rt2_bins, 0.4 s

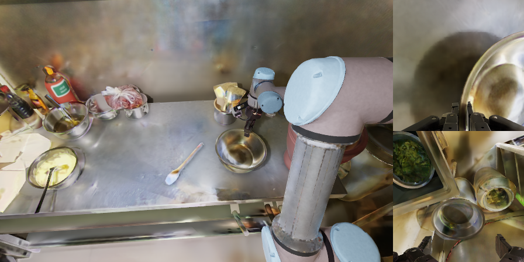R 375 -286 487, 50 -1 -87, -2 100 -3, 87. L 448 541 61, -18 2 -98, -98 13 18, 13. Camera -225 551 866, 59 22 -78, 33 -94 -2

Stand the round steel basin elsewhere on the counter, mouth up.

0 128 128 128 128 128 128 1 126 135 166 128 128 129 255
